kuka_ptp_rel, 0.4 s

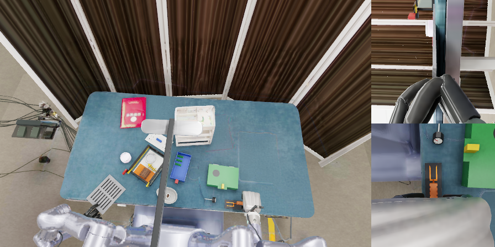R joints -4 -67 -2 -132 -68 76 -56, 201 -324 106, 1 30 -95, 100 -2 0, 30, tips -14 97 114, -32 118 142, -31 74 86, -43 74 67, -58 71 57. L joints -14 -91 58 -50 84 74 -183, 148 429 3, 99 -13 0, 0 -1 -100, 7, tips 16 99 108, 42 104 136, 34 77 77, 47 83 63, 62 81 51. Camera 10 -39 1320, 45 3 -89, 8 -100 1

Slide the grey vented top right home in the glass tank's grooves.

R: GRIP(33.8)
L: PTP_REL {A1 0.06, A2 0.18, A3 -0.05, A4 0.09, A5 0.10, A6 0.16, A7 -0.10}
L: GRIP(0.0)
L: SET_thumb({thumb_x -0.7, thumb_y 0.4, thumb_z -1.7})
L: SET_index({index_x -0.5, index_y -2.1, index_z -1.2})
